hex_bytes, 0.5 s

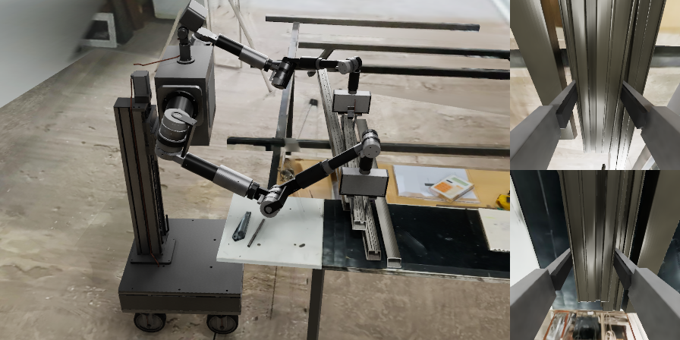R 354 1176 1471, -1 100 0, 100 1 -8, 40. L 397 1175 2042, -1 100 0, -100 -1 7, 40. Base. Camera 1241, 0 56 83, 100 0 0

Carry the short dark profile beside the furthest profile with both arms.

800800800800800800FFF800800800800800800FFF9327BB810
